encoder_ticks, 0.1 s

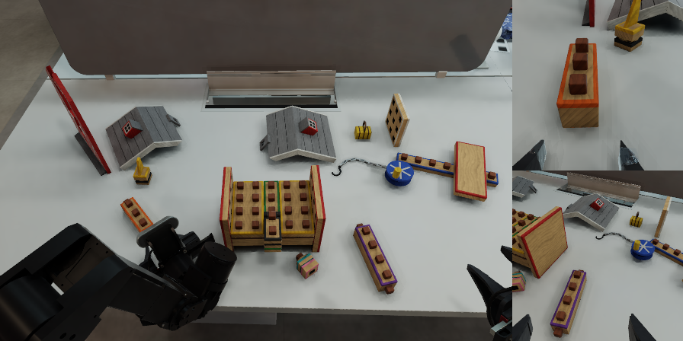R joints -40 39 35 -35 -62 -36, 239 -302 213, 84 44 -31, 46 -89 -1, 60. L joints -36 116 41 27 -68 -46, 374 227 26, 75 60 -29, 63 -78 0, 47. Camera -1 -1 701, 64 4 -77, 2 -100 -3
1589,2495,2441,1654,1347,1638,60,1636,3373,2519,2351,1271,1520,47

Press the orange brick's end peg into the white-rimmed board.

1589,2495,2441,1654,1347,1638,60,1637,3370,2522,2346,1250,1518,47
